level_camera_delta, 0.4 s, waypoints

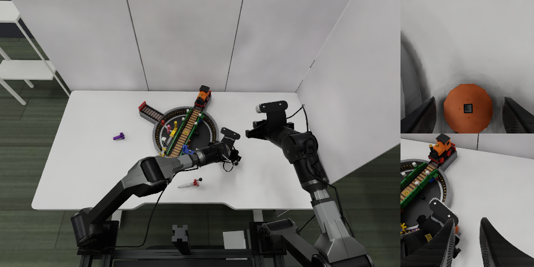R 208 622 402, -17 69 71, 98 2 22, 23. L 138 915 448, 24 86 44, 88 0 -47, 60. Camera 939, 2 86 51, 100 -3 0

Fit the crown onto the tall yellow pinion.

R500500500500500500501 L500509502500498500499
